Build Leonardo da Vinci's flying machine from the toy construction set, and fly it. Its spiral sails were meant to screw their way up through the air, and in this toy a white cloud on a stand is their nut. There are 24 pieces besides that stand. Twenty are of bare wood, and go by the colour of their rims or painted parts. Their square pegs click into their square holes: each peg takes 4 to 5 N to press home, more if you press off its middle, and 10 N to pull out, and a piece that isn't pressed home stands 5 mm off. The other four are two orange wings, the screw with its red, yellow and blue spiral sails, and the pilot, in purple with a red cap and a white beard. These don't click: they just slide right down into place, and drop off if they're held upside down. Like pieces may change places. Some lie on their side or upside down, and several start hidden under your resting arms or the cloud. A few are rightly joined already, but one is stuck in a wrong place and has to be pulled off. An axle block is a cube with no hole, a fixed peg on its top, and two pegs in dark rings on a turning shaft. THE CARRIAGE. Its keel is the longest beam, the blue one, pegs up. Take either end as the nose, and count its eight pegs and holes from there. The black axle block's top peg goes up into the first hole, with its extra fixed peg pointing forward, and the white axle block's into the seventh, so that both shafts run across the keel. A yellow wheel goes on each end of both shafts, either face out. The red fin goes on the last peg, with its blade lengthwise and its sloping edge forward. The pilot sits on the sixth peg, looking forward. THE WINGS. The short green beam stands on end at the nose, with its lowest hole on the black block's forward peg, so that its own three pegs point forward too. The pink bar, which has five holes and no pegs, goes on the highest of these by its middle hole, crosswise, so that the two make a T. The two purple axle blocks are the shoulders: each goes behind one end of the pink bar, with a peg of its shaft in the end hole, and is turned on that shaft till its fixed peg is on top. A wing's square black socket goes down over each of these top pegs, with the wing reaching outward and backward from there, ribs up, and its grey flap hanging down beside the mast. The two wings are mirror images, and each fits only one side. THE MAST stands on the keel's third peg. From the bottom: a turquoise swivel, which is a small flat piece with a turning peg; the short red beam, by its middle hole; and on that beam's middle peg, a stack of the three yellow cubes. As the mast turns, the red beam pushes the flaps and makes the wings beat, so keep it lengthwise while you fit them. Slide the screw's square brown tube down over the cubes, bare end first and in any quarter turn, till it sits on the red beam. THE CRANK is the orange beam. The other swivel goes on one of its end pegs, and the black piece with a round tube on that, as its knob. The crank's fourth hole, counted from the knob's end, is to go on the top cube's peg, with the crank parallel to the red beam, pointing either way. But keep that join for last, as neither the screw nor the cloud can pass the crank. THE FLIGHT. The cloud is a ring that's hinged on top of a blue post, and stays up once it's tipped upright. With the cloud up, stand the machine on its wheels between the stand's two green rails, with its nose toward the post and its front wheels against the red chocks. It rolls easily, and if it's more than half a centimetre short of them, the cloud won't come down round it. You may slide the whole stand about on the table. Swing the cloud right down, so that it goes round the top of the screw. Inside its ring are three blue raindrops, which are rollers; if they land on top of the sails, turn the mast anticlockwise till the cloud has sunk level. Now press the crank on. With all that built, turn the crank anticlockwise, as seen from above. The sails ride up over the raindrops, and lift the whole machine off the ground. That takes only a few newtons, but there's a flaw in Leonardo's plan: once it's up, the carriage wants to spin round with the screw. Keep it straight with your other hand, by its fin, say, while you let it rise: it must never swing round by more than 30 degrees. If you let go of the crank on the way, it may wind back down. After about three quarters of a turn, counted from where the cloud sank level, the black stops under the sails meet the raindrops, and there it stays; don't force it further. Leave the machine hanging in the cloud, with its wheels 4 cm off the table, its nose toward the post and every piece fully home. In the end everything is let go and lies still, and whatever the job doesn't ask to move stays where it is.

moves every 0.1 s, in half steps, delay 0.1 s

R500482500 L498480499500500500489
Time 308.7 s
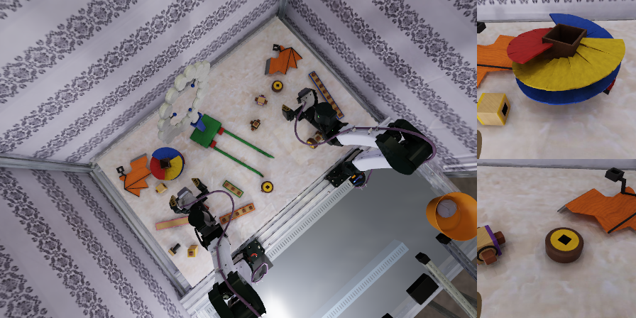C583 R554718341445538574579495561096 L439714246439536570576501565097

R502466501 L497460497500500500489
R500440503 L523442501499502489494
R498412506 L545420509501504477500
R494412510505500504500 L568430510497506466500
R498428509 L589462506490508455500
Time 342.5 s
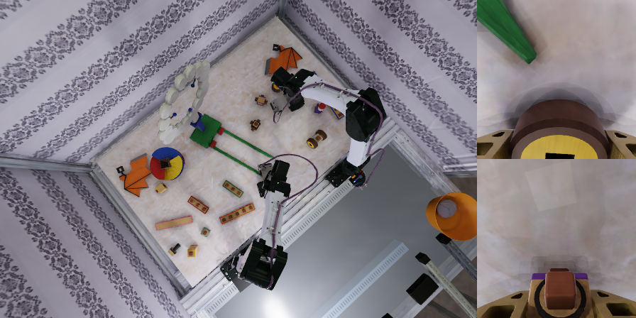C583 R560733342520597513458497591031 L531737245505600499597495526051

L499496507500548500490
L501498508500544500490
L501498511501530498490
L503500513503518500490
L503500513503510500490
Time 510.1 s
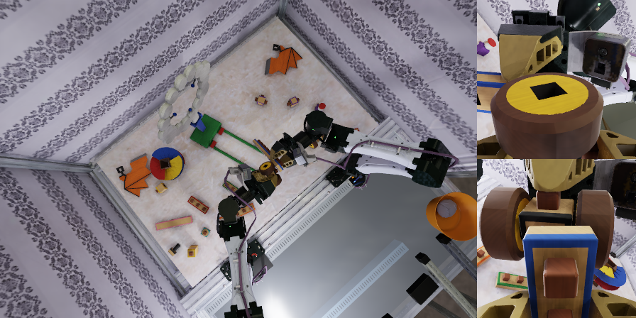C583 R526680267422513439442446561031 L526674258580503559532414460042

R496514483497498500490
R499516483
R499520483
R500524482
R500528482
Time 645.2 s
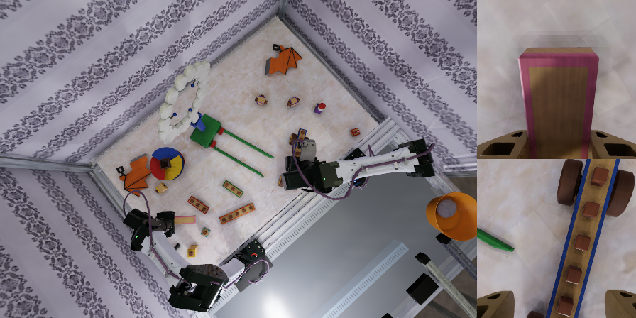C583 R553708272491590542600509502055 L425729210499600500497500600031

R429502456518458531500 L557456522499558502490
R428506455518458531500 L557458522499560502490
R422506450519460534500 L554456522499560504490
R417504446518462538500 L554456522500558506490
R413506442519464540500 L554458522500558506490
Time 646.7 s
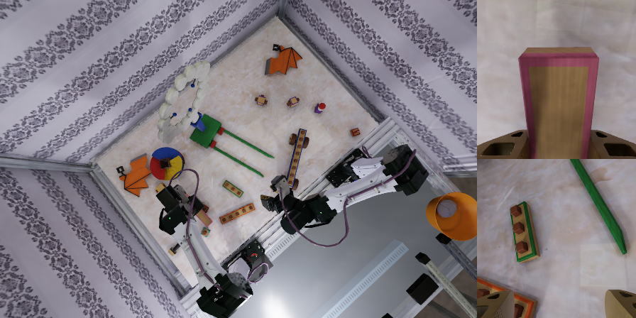C583 R522714240430563534568542561055 L450720227496600504574500568031

R441520458510494535500 L532472511503538505490
R455520470508496531500 L534472513503542505490
R461514478506498531500 L535470514503546505490
R469512484505500525500 L544472522503552505490
R481514492506502518500 L552472525503558505490
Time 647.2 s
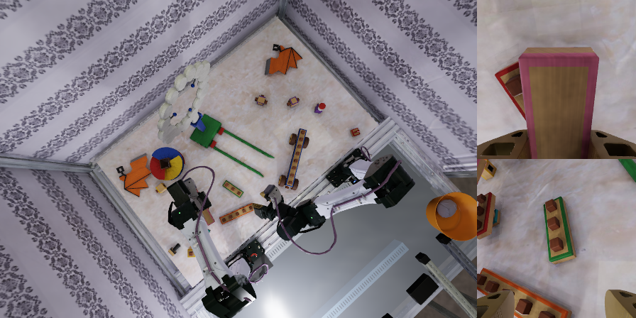C583 R514718233421551533558547566055 L457719232496600505588501547031

R488506498504502514500 L549472526505558507490
R492504501503502513500 L548472524505558507490
R494510500502502510500 L546474526505558507490
R496512502504502508500 L546474526505558507490
R497512503504502508500 L544476529506558508490
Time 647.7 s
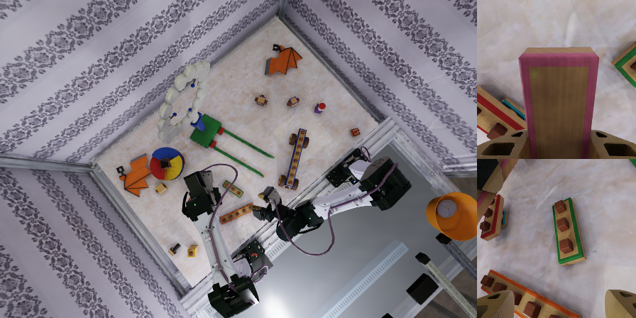C583 R512718232419548532556550567055 L469718239496600506599503511031

R497514503505502507500 L544476532509558508490
R497514503505502507500 L543478536509558508490
R497514503505502507500 L542480540511558509490
R497514503505502507500 L541482545512558507490
R497514503504502508500 L541486548512556507490
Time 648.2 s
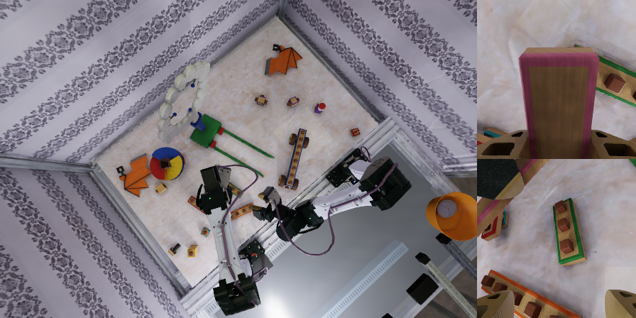C583 R512718232418548532556549567055 L479718242497600507598504480031

R497514503502504507500 L523486541512542507490
R497514503503504505500 L521492541510538506490
R497514503503504505500 L516498540510534506490
R497514503503504505500 L518502538509534505490
R497514503503504505500 L514498536509528505490
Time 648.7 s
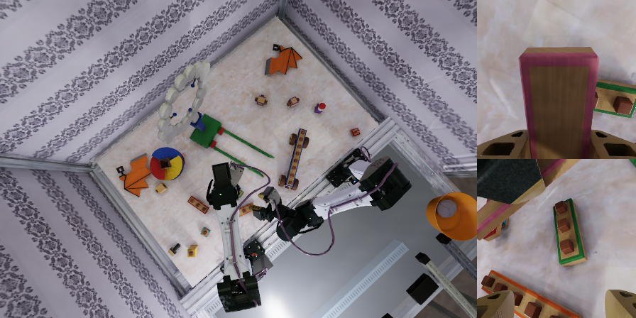C583 R512718232418548532555550567055 L486719247497600510590507457031

R497514503503502505500 L507500529510522503490
R497514503503502505500 L504504527509518502490
R499512502502502507500 L504508524509516502490
R499508502502502507500 L503510518506514502490
R499508502502502507500 L503512513504512501490
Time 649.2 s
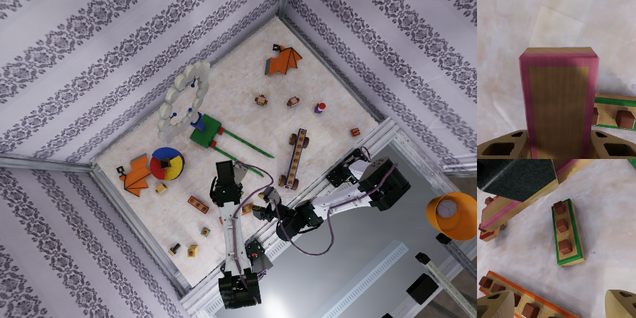C583 R512718232418547533556549567055 L488721250497599512585509449031

R497510500500502506500 L500512513504510501490
R497510500 L500510513504508501490
R497510500 L500506513504508501490
R497510500 L500502513504506501490
R497510500 L499500510504506501490
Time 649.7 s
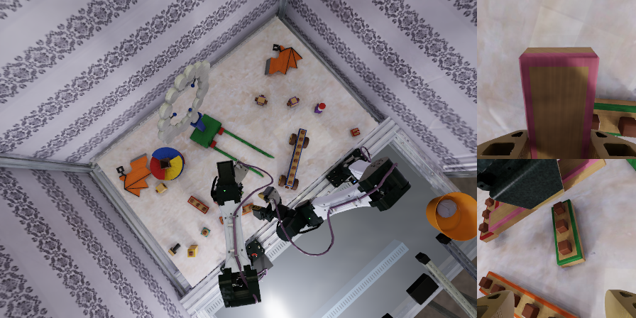C583 R512718232418547533556549567055 L488723250497599513585509448031

R499508502 L499500510504506501490
R497504500 L499500510504506501490
L499498510504506501490
L499498510504506501490
R497504500 L501498508503506500490
R499504502 L501498508503506500490
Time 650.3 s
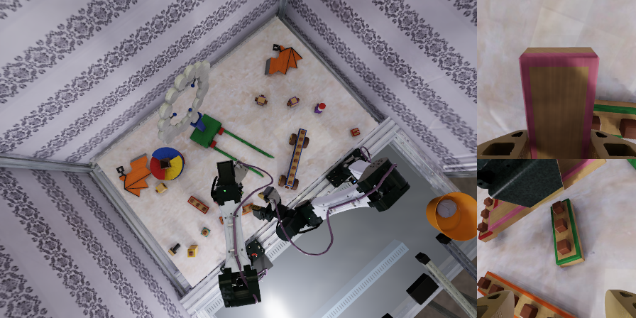C583 R512719232418547534556550567055 L488723250497599513585509448031

L501498508503506500490
L501498508504506501490
L499498507504506501490
L499498507502506501490
L499498507
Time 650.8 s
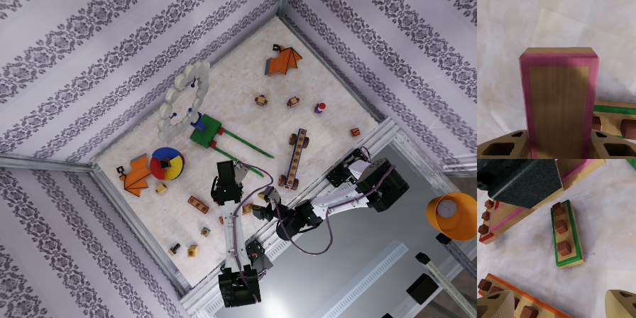C583 R512719232418545534555551566055 L488723250497599513584510447031

L499496507
L499496507
L501494508
L501494508
L499494507
L499494507
L499494507
L499494507
L499494507
L499494507
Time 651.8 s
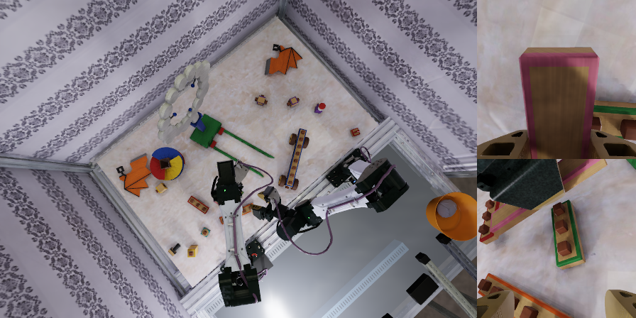C583 R512719232417545534555551566055 L488723250497599513584510446031

L499494507
L499494507
L499494507
L499494507
L499496507
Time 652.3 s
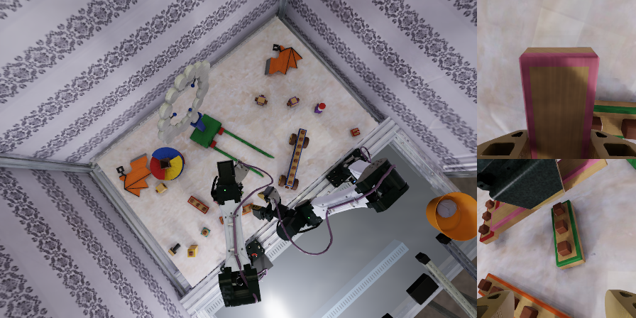C583 R512719232417545534555551566055 L488723251497599513583510445031

hold
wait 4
L498510499
L497518500
L497520500
L497524497
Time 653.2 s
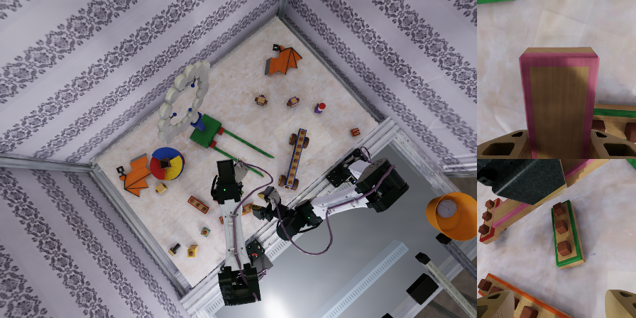C583 R512719232417545534555551566055 L487723252497599514583511445031

L498528493
L498532490498498499490
L497534487
L496534486
L495528488
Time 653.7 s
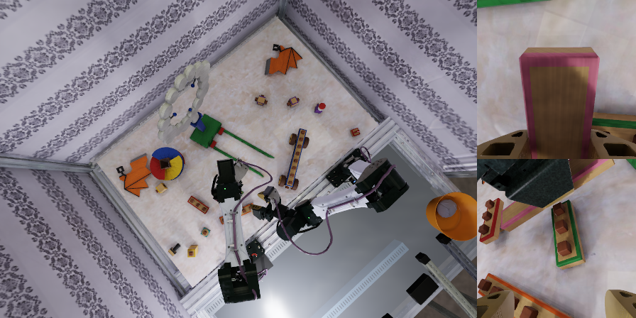C583 R512719232417545534555551566055 L487726253497599515583511445031

L497522487
L497518487
L499518486
L497518485
L499518483
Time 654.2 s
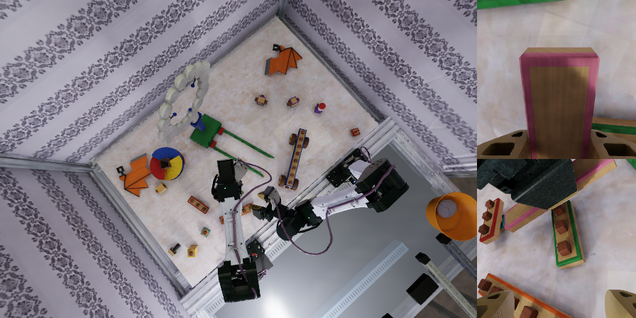C583 R512719232417545534555551566055 L487727253496599516583512445031

L499518483
L499518483
L499518483
L499518483
L499518483
L499514486
L498506493
L497502497
hold
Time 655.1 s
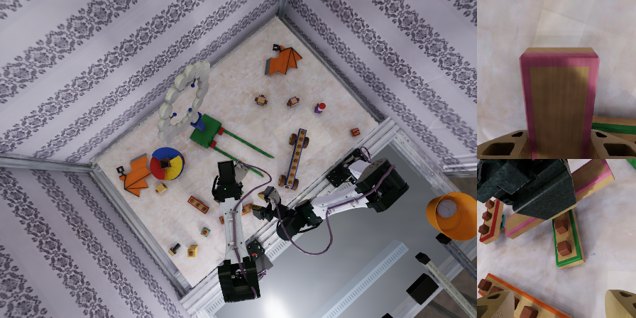C583 R512719232417545534555551566055 L488729251497599514583510445031

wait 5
L498502499
L501506498498500499490
L501508498
L501510498496500499490
L503510497
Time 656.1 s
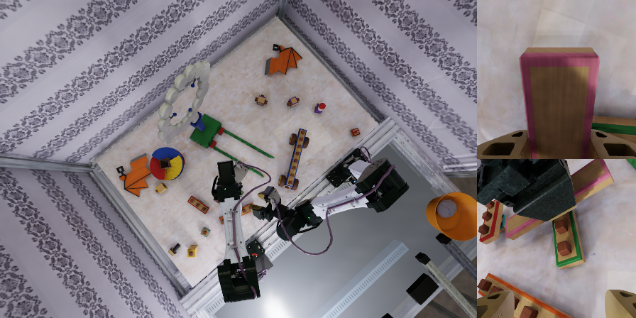C583 R512719232417545534555551566055 L487730251497599513583510445031

L504510495
L503508497496500499490
L504508495
L503508500
L502510504
L502508510498500499490
L500508516
L499506520500500500490
L499506523
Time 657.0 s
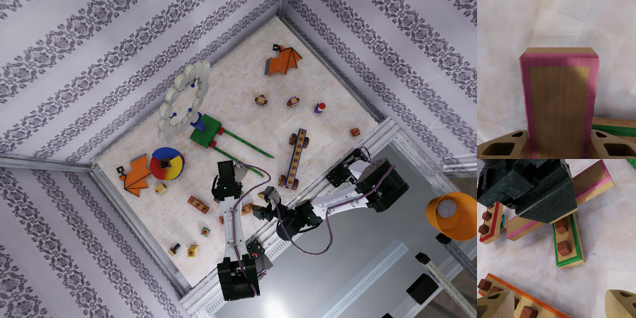C583 R512719232417545534555551566055 L487730251497599512583509445031

L498506527504502501490
L498504530
L498504530507502501490
L498504530507502501490
L498504530507502501490
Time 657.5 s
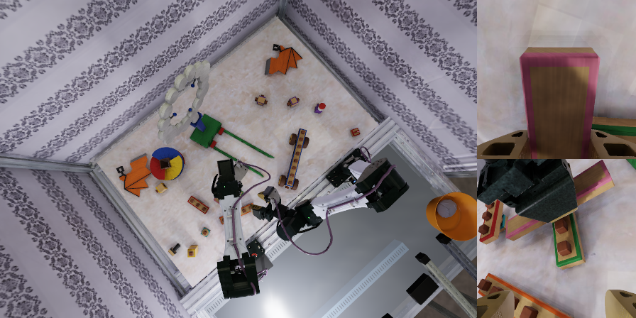C583 R512719232417545534555551566055 L487730251497599510583508445031

L498504530507502501490
L498504530507502501490
L498504530507502501490
L498504530507500501490
L498504530507502501490
L497504534507502501490
L498502540507502501490
L498500543507502501490
L497500544510502501490
L497498547512502502490
L498498546510502501490
L499494536507500501490
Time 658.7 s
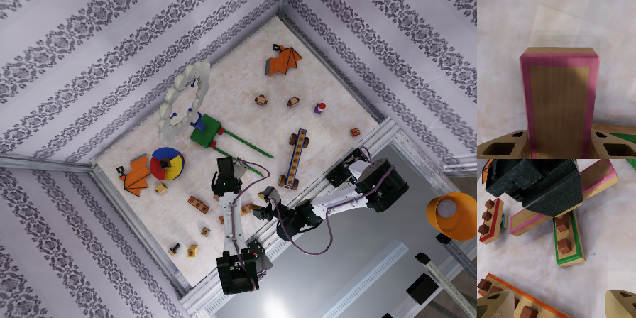C583 R512719232417545534555551567055 L487731253497599510583508445031

L500490531508500499490
L501490527508500499490
L501490527508500499490
L501490527508500499490
L501490527508500499490
L501490527508500499490
L501490524507500501490
L502490520507500501490
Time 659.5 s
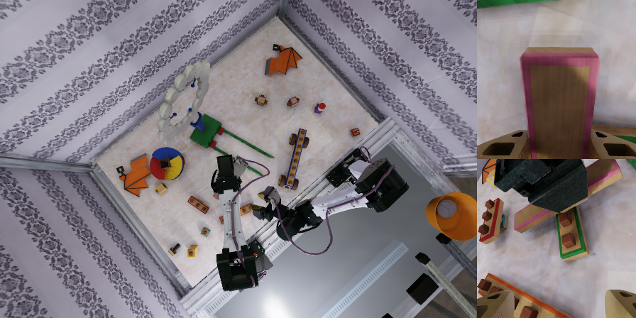C583 R512719232417545534555551567055 L486731256497599512583509445031

L504494508
L504496501
L505496497
L505498497
L504498495
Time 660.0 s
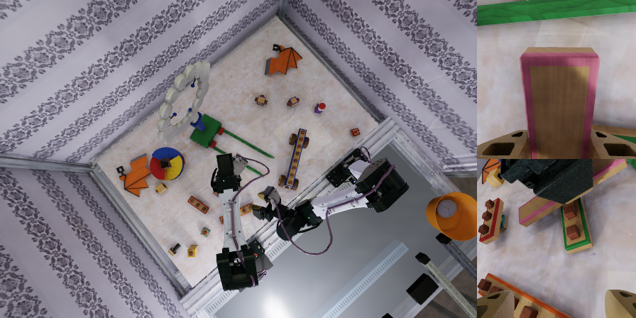C583 R512719232417545534555550567055 L486731258496599515583511445031

L504498495
L505498494
L505498494
L505498494
L505498494
L505498494
L505498494
L505498494
L502498494
L502498494
L502498494
L502504491494500498490
L505508488490500497490
L506512487485502496490
L507516485484502494490
L507516482481502495490
L508518481480504493490
L508518481480504493490
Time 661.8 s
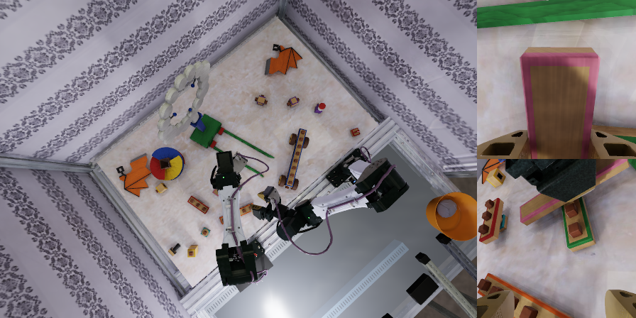C583 R512719232417545534555550567055 L486732259497599510583508445031

L508518481480504493490
L510518482480506493490
L510518482481506492490
L509516484482506493490
L510516485482506493490
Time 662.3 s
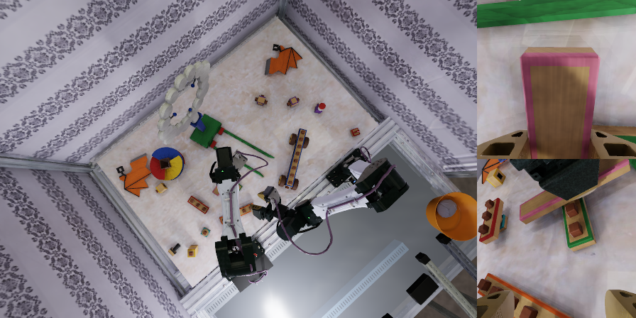C583 R512719232417545534555550567055 L486732259498600504583503444031

L510516488487506494490
L510516488490506494490
L509516486492506494490
L509518486491504495490
L511528483488504493490
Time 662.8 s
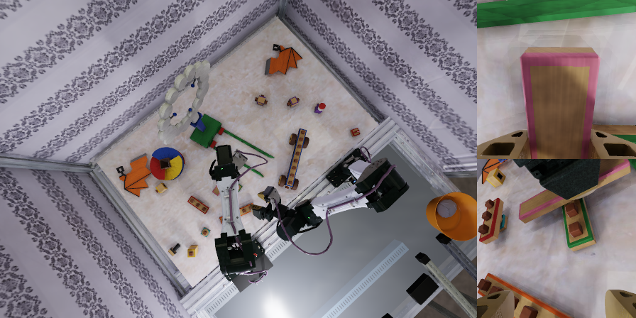C583 R512719232417545534555550567055 L486733259499600501582501443031

L514540478486504491490
L515548473485504490490
L517552470483504489490
L517550470485504490490
L517550470483504489490
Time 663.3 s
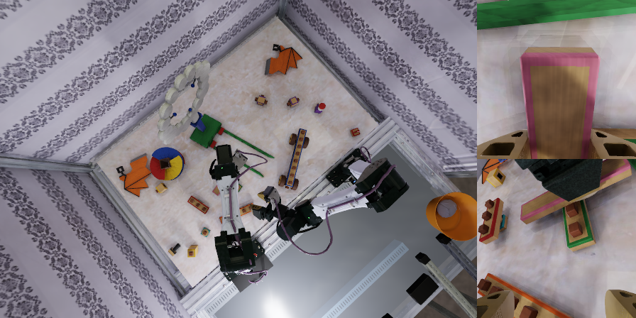C583 R512719232417545534555550567055 L486733259499600500582500443031

L515534476488504493490
L510518482491504495490
L507508488495504496490
L502498494497504497490
L505498494
L505498494
L505498494
L505498494
L505498494
L504500493
L502500494
L502500494
L505500494
L505500494
L504500493
L502500494
L502500494
L504500493
L504500493
L502500494
L504500493
L504500493
L505500494
L504500493
L502500494
L502500494
L505500494
L505500494
L504500493
R510492506486494501500 L503482497498502499490
R522482514472490502500 L501462498500500500490
R530468517458486504500 L500454500511492493490
R522440511443484512500 L500450494519484487490
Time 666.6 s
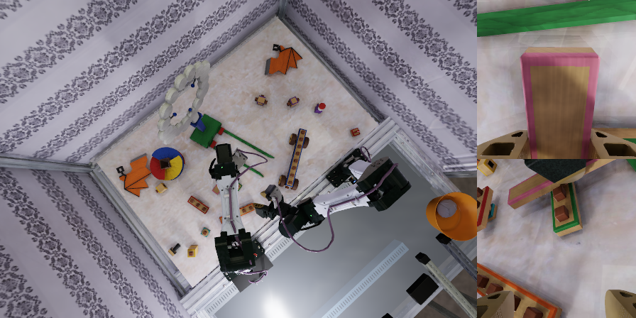C583 R517722234419551528555550567055 L486731261499600502582502442031

R515428510437484515500 L505448488528478482490
R519436508437482515500 L503444490536472478490
R520442507437482515500 L506446500542470475490
R520440507436482517500 L509450508544472472490
R519434508436482520500 L511452515547472472490
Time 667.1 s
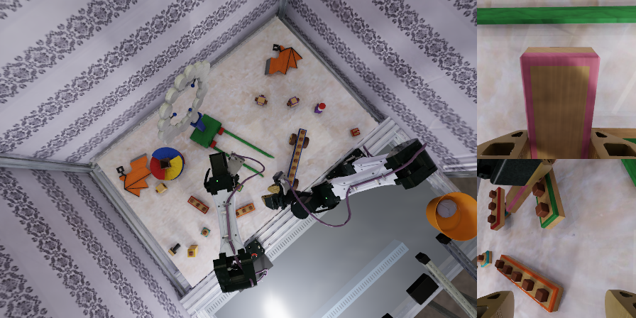C583 R523716239416554509550569552055 L486724258507598517588502452031

R518428510435482521500 L511450517547474472490
R517422511437482525500 L513444519550476471490
R518420513437480528500 L510440522551478470490
R520416517439480532500 L510438522554480470490
R520412520440480534500 L510436522555484468490
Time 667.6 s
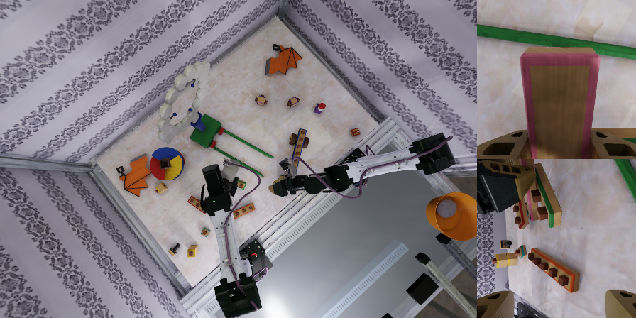C583 R530709248413547487543587525055 L487718258517588543594498467031

R518404523444478539500 L512432523557486469490
R517398527446476543500 L512428523560490469490
R513394534453472547500 L512424526558492471490
R509390536459470552500 L512422526558496471490
R506398518473470548500 L511430525549498479490
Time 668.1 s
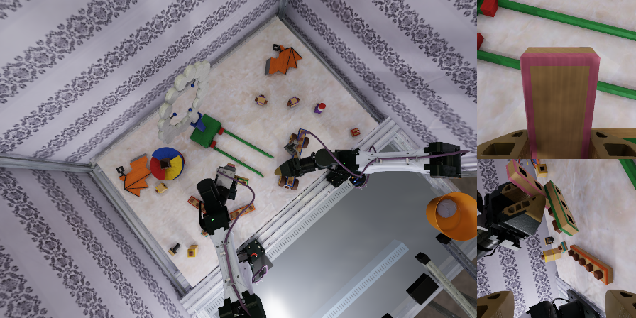C583 R532701260408530476531595498055 L488712259525573564596491473031

R490406512481460547500 L512426520552502478490
R475410518486452548500 L513422516555504478490
R477418515492460543500 L511430512545504483490
R469408503500454547500 L513424513548508483490
R466396487508446553500 L513416513554512483490
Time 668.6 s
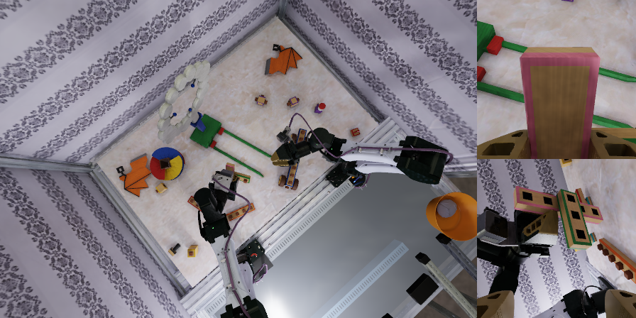C583 R528698269409514461522596483055 L489706261532554578595485472031

R455416486511438549500 L515412507559516482490
R462438486512440542500 L517406504561520483490
R486444483513452537500 L517414504552518488490
R494450479514456533500 L516416503548520493490
R497460479514458527500 L517426499542522493490
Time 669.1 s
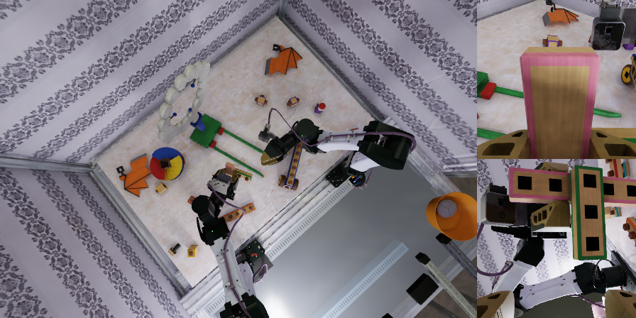C583 R518692267424499435510599487055 L491695263542528586591484461031

R489468483513460524500 L514438496539522494490
R496474486512468520500 L514456493528518495490
R502476486510476516500 L513464490524516496490
R503476484508480515500 L512464489523516498490
R499476483508482515500 L509468489523516498490
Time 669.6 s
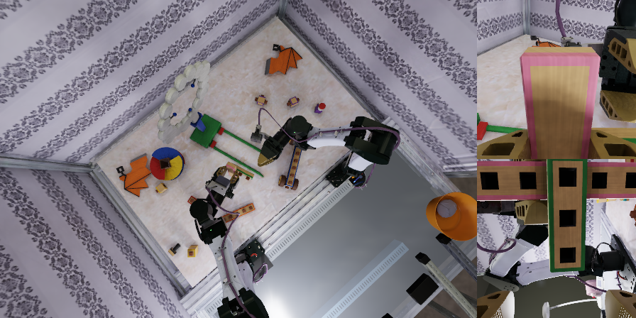C583 R515691266434497425507599490055 L492688264550515586587488452031

R494480482508484515500 L509472489520516498490
R494482482507486514500 L509470489520516498490
R497482485507488514500 L509472489518512500490
R501482490507490514500 L506478490513508500490
R502480494508492512500 L503482490510504501490
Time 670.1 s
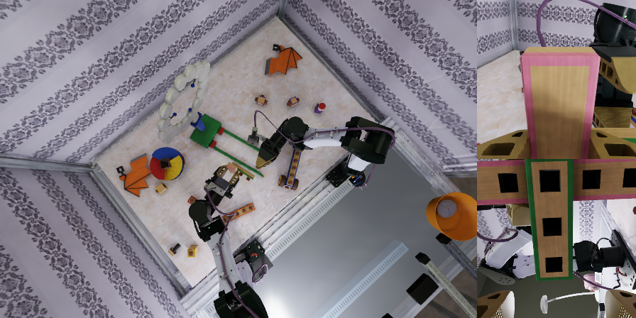C583 R514691263437497422506599491055 L493685264556507582583492444031

R504478495507492514500 L503488490507504501490
R504480495507492511500 L501488490507502501490
R504480495507492511500 L501490490507502501490
R504480495507492511500 L499490492507502501490
R503480497507492511500 L501492490506502500490
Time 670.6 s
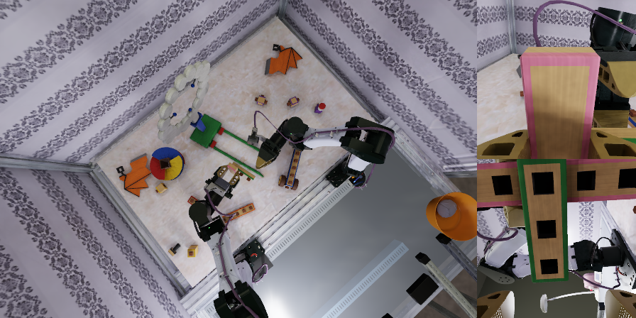C583 R514691263438497422506599491055 L494684263557506582582492443031

R503480497507492511500 L501492490
R503482497507494511500 L499494492
R503486497505496509500 L499494492
R503488497505496509500 L499494492
R503488497505496509500 L501494493
R503486497505496509500 L499494492
R503488497505496509500 L499494492
R503488497505496509500 L499494492
R503488497505496509500 L499494492
R503486497505496509500 L499494492
